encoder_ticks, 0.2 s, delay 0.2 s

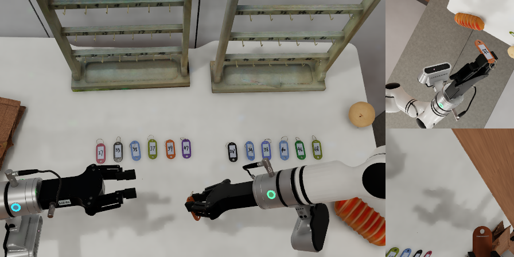R joints 29 78 -127 -98 103 52 -195, 268 -33 184, 0 75 -66, -68 48 55, 21. L joints -15 -91 118 55 -150 -82 273, 283 79 273, 12 -99 1, 86 10 -49, 35. Camera 151 3 866, 36 -5 -93, -2 -100 4
2373,2938,607,932,3221,2639,-176,21,1882,1013,3391,2670,340,1115,5150,35

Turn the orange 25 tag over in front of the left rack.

2303,2979,673,1022,3381,2698,-243,16,1879,1003,3429,2667,299,1136,4984,36
